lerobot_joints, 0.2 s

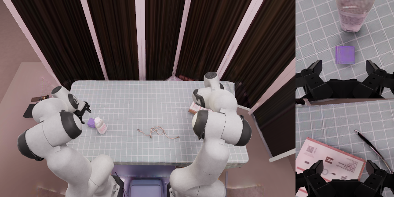R joints -12 21 -4 -116 -27 136 54, 566 -473 141, -6 -34 -94, -100 9 3, 85. L joints 55 12 -26 -134 -10 133 98, 429 441 109, -6 -28 -96, -96 29 -2, 85. Camera -106 -22 1259, 53 2 -85, 5 -100 0
{"right_j1.pos": -12.3, "right_j2.pos": 20.6, "right_j3.pos": -3.8, "right_j4.pos": -115.9, "right_j5.pos": -27.1, "right_j6.pos": 135.5, "right_j7.pos": 53.5, "right_grip.pos": 100, "left_j1.pos": 55.1, "left_j2.pos": 11.9, "left_j3.pos": -26.4, "left_j4.pos": -133.9, "left_j5.pos": -9.8, "left_j6.pos": 133.3, "left_j7.pos": 97.9, "left_grip.pos": 100}

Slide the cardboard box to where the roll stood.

{"right_j1.pos": -23.1, "right_j2.pos": 32.6, "right_j3.pos": 1.1, "right_j4.pos": -97.4, "right_j5.pos": -11.1, "right_j6.pos": 131.6, "right_j7.pos": 31.6, "right_grip.pos": 100, "left_j1.pos": 54.3, "left_j2.pos": 11.1, "left_j3.pos": -25.9, "left_j4.pos": -134.5, "left_j5.pos": -7.7, "left_j6.pos": 133.8, "left_j7.pos": 94.9, "left_grip.pos": 100}
